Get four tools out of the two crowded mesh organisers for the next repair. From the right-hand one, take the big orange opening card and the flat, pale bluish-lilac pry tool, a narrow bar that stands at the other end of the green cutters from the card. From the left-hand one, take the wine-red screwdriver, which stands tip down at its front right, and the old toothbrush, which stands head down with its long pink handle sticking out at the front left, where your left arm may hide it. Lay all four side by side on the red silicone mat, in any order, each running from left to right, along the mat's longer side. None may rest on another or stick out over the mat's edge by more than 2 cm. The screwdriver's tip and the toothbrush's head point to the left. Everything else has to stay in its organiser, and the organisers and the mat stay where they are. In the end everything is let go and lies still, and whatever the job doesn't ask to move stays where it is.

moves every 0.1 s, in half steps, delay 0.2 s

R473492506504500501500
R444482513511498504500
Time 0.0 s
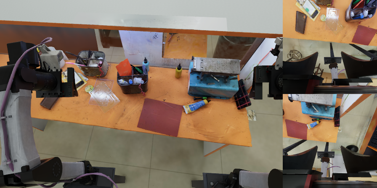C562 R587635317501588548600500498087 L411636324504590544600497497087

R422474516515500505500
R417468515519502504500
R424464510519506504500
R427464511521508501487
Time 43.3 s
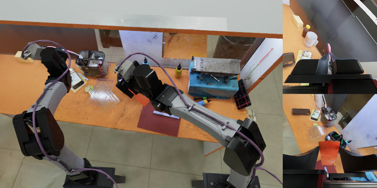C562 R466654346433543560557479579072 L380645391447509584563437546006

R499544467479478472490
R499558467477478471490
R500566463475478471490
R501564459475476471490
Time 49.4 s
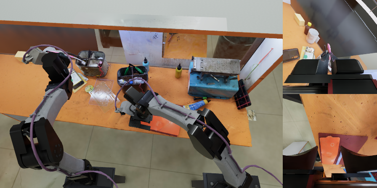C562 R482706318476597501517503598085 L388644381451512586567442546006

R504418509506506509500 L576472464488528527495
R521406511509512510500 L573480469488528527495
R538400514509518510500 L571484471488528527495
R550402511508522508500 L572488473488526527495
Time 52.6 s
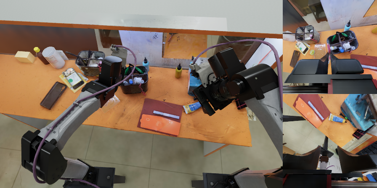C562 R548647312483594528585499553062 L456662361502558581595523481006

R585446486516536507500 L575480495492526518495
R575454488514532505500 L567478497493524516495
R573460495514534505500 L568478494493526516495
R578462500512536505500 L576478492492528516495
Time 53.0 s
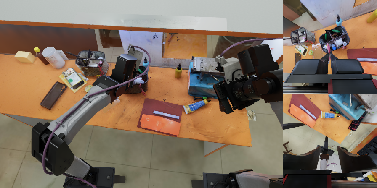C562 R562641311488592537593498536062 L467664358505567574589531466006

R566468501512530505500 L570478494493526512495
R565470507512528505500 L572480493492528510495
R567474515512528505500 L573482489488530511495
R560474519512526505500 L572482491492530508495
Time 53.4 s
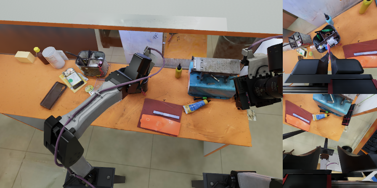C562 R574637312495591542598498517062 L476666355507574567581535453006

R560482527508524506500 L583488485489534505495
R564486534508522506500 L586492480483540506495
R545490526508516506500 L591496477479544505495
R520492514505506505500 L593500474478548503495
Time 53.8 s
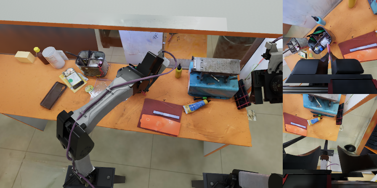C562 R586635316501589546600498500062 L486667351509582557570535438006

R501490506505500503500 L588504473478550501495
R501488504505498503500 L584506474477552499495
R501492504 L578508473478552495495
R501492504 L572512475478554493495
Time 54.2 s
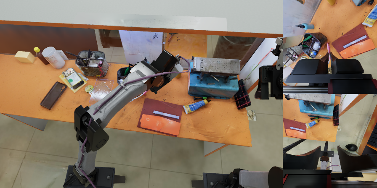C562 R588634317502589546600499497062 L497671347514590541552528420006

R500494502 L566514474477556491495
R500496502 L566516474477556489495
L562520475478558487495
L560522476480558484495
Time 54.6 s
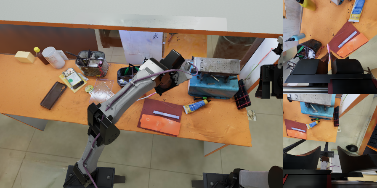C562 R588633318501588548600500498062 L505676343521595523532516407006

L554526477481558482495
L551526480481558482495
L543528482483554481495
L542530488487550480495
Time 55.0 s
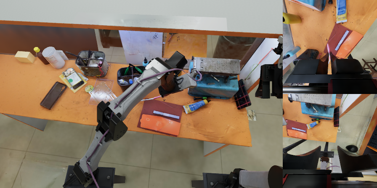C562 R588633318500588548600500498062 L510683340528596505508503400006

L533534490492536481495
L526538496496524484495
L519544493497514488495
L517530492500510490495
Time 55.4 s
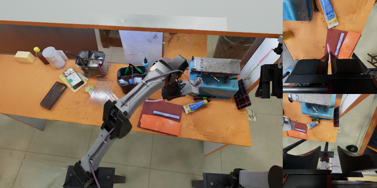C562 R588633318500588548600500498062 L515693338532595494490497401006

L515502494502506489495
L515496492502506489495
L518494496502506489495
L519494495502504489495
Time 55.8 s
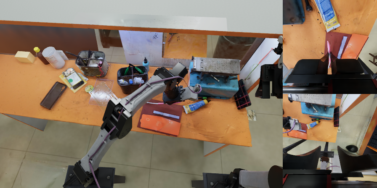C562 R588633318500588548600500498062 L516703338532594492488496401006

L518492496502504489495
L516494496502504491495
L516492496500504492495
L516492496500504492495
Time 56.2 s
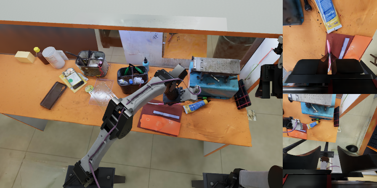C562 R588633318500588548600500498062 L516706338533594493488497401006

L516498496500504492495
L516502496500504492495
L515500494500504492495
L515496494500504492495
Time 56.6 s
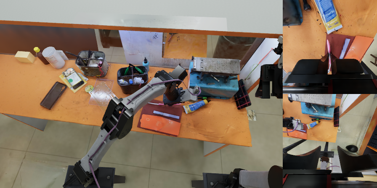C562 R588633318500588548600500498062 L517707338533594493488497401006

L513492495500504492495
L514486497500504492495
L514484497500504492495
L514482497500504492495
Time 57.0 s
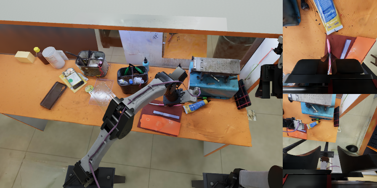C562 R588633318500588548600500498062 L517709338533594493488497401006

L514482497500504492495
L514484497500504492495
L514484497500504492495
L512484497501502494495
L508484498
L506486499
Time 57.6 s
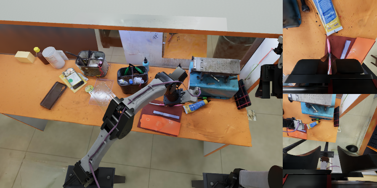C562 R588633318500588548600500498062 L518708338534594492487497401006

L504486499
L502488501
L499492502
L497498503
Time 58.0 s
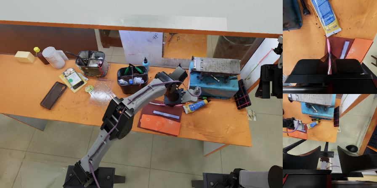C562 R588633318500588548600500498062 L519707337536593492486497401006

L497500503
L497500503
L497500503
L497500503
L497500503
L497500503
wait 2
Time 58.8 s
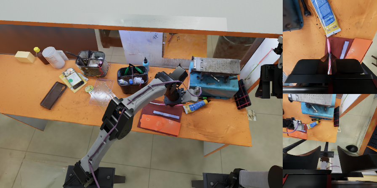C562 R588633318500588548600500498062 L519707338536593492486497401006

hold
L492500502
L486502503
L484506504
L487510505
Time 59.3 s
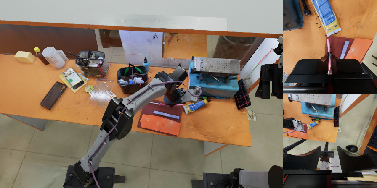C562 R588633318500588548600500498062 L518707337536593493486497401006

L491512506500502500521
L493508506500502500521
L496506507500500498516
L496506507
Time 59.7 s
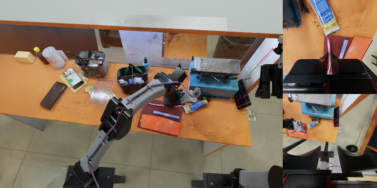C562 R588633318500588548600500498062 L517707337535593492486497401025

L494506508
L496506507
L495494505
L499480504
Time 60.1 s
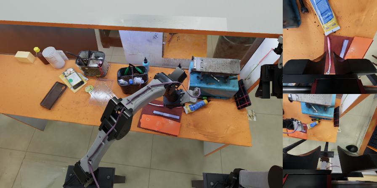C562 R588633318500588548600500498062 L517708337535593493486498401025

L500464502
L505446503
L507424519504502491500
L503410528505502486500
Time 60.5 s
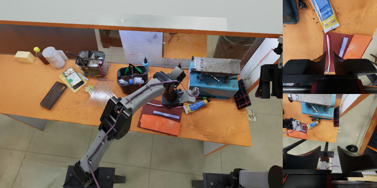C562 R588633318500588548600500498062 L515705337534594491486495401025

L486404555508500473500
L475400576509500461500
L457400588511500452500
L451404590512500448500
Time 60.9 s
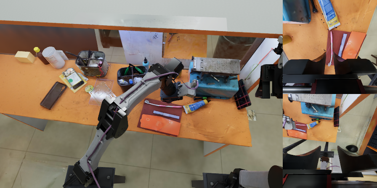C562 R588633318500588548600500498062 L512692344542591495487500401025

L452426565507504453500
L456448541503508460500
L462462530502510465500
L480478513500510473500
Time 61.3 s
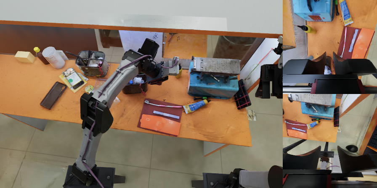C562 R588633318500588548600500498062 L501677360563577505493512401025

L472472513502508475500
L462468515504506472500
L450460522505504470500
L459468518505504476500
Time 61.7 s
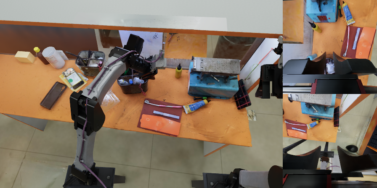C562 R588633318500588548600500498062 L495673364572569506494516401025

L458474512505504478505
L453478509505506478505
L445476509507504476500
L455478511506504480500
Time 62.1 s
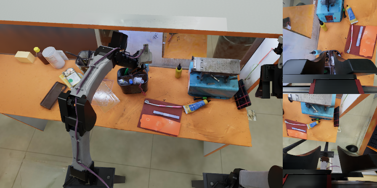C562 R588633318500588548600500498062 L485669369579560510498520402030

L452480507506502482500
L448482506506502482500
L438484506508502480500
L450486508507502484500
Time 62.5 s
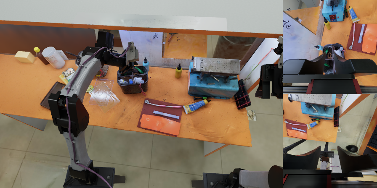C562 R588633318500588548600500498062 L474666372583553515502524403030

L450488506508500484500
L448490504510500483500
L437490504510498483500
L448492504507500486500
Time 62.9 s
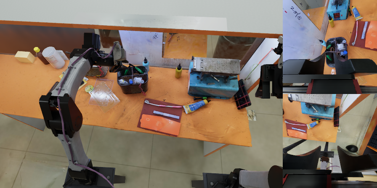C562 R588633318500588548600500498062 L463664374586547521507530405030

L448496506507498488500
L446500505509498488500
L434500507509496486500
L446498507507496488500
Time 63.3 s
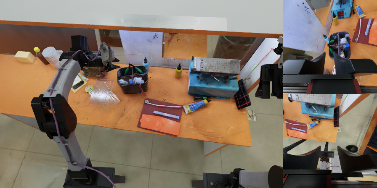C562 R588633318500588548600500498062 L451663376587542527512534407030

L448500508507496488500
L446506507509496488500
L436508509509494486500
L446508507505496488500
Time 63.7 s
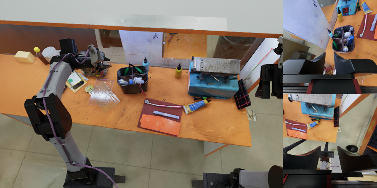C562 R588633318500588548600500498062 L440663379587536534519539410030

L450512508505496488500
L457520510507498488500
L457528510503496487500
L457532508499496486500
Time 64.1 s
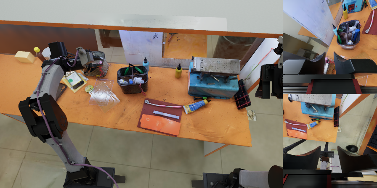C562 R588633318500588548600500498062 L429663381585531542525545415030

L474534504495498489500
L487542505491500488500
L494550508489502488500
L494554510489500486500
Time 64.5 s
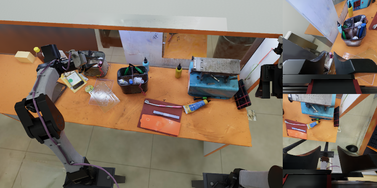C562 R588633318500588548600500498062 L422662383584527547529551419030

L493558512487500487500
L494562508482500486500
L494560508483500488500
L494558510485500487500
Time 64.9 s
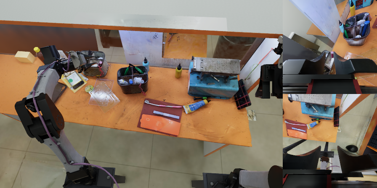C562 R588633318500588548600500498062 L421664385584525548530552420030

L496556507485500489500
L499554502483500488500
L500552500483500490500
L502550500483502490500
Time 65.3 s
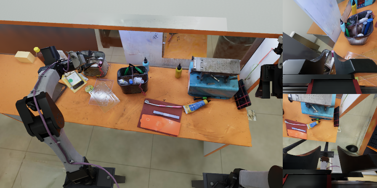C562 R588633318500588548600500498062 L420665386584523549531553421030

L502548500483502490500
L502548500485502489500
L502546500486502491500
L500540500488502493500
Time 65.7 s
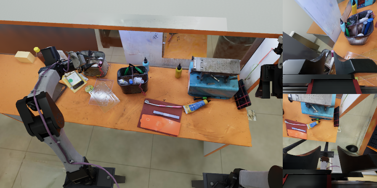C562 R588633318500588548600500498062 L420666386584523548532551420030

L501522498493502496500
L501506498
hold
hold
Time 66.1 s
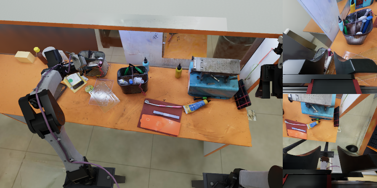C562 R588633318500588548600500498062 L420672386585523547533546417030

L500496502
L499496502
L499496502
L499496502
L499496502
